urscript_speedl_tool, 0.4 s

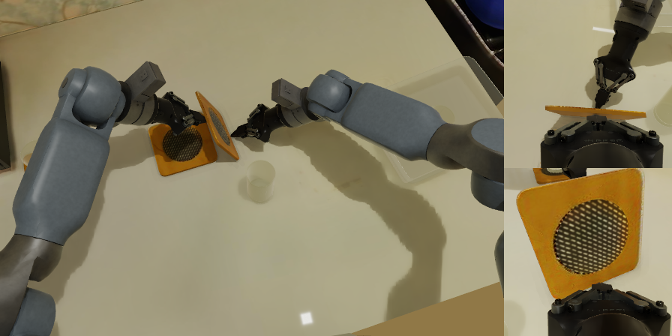R -46 967 490, -71 71 4, 6 0 100, 0. L -105 854 471, 55 79 27, 44 1 -90, 0. Camera 976, 0 92 38, 100 0 0

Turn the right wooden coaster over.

speedl(in_tool([-0.061, 0.038, -0.059, 0.00, 0.00, 0.00]), a=5) # right
rq_move(255) # right
speedl(in_tool([-0.052, -0.001, 0.059, 0.00, 0.00, 0.00]), a=5) # left
rq_move(255) # left
